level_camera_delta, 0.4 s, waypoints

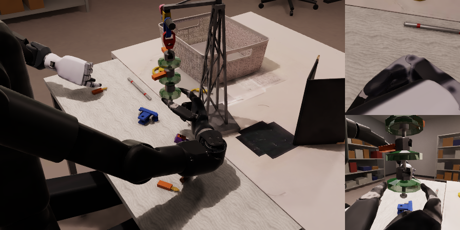R -11 556 882, -86 -24 45, 46 0 89, 61, tips 6 82 173, 7 160 179, -12 101 122, -23 102 121, -37 101 123. L -271 650 1113, 53 74 40, 64 -5 -76, 34, tips 29 105 164, 31 163 168, 30 111 106, 50 114 101, 65 118 97. Camera 683, -1 58 82, 100 1 0

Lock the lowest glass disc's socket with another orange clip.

R500500500500500500484t500500500i500500500m500500500 L486500482506508499499
